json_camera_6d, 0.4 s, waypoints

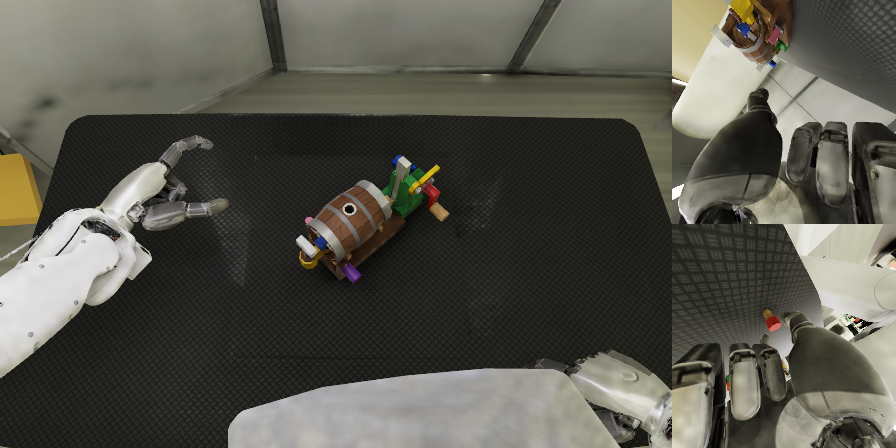R 309 265 702, -48 46 75, 20 89 -41, 38, tips -43 -74 200, -39 -119 200, -18 -77 99, 1 -78 93, 19 -85 82. L -196 -65 734, 82 -5 57, -31 -87 38, 93, tips -63 48 198, -64 156 197, -21 74 101, -1 77 95, 18 83 84. Camera 786, 0 -42 -91
{"right": {"position": [0.309, 0.265, 0.702], "rotation": [0.851, 0.050, 0.523, 0.202, 0.888, -0.413], "gripper": 0.038, "thumb": [-0.043, -0.074, 0.200], "index": [-0.039, -0.119, 0.200], "middle": [-0.018, -0.077, 0.099], "ring": [0.001, -0.078, 0.093], "little": [0.019, -0.085, 0.082]}, "left": {"position": [-0.196, -0.065, 0.734], "rotation": [-0.477, 0.492, 0.728, -0.314, -0.869, 0.381], "gripper": 0.093, "thumb": [-0.063, 0.048, 0.198], "index": [-0.064, 0.156, 0.197], "middle": [-0.021, 0.074, 0.101], "ring": [-0.001, 0.077, 0.095], "little": [0.018, 0.083, 0.084]}}

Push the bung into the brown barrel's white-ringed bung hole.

{"right": {"position": [0.302, 0.270, 0.712], "rotation": [0.852, 0.049, 0.521, 0.202, 0.888, -0.413], "gripper": 0.031, "thumb": [-0.042, -0.077, 0.199], "index": [-0.038, -0.115, 0.199], "middle": [-0.018, -0.077, 0.099], "ring": [0.001, -0.078, 0.093], "little": [0.019, -0.085, 0.082]}, "left": {"position": [-0.196, -0.065, 0.734], "rotation": [-0.478, 0.493, 0.727, -0.316, -0.869, 0.382], "gripper": 0.095, "thumb": [-0.063, 0.049, 0.198], "index": [-0.064, 0.156, 0.198], "middle": [-0.021, 0.074, 0.101], "ring": [-0.001, 0.077, 0.095], "little": [0.018, 0.083, 0.084]}}
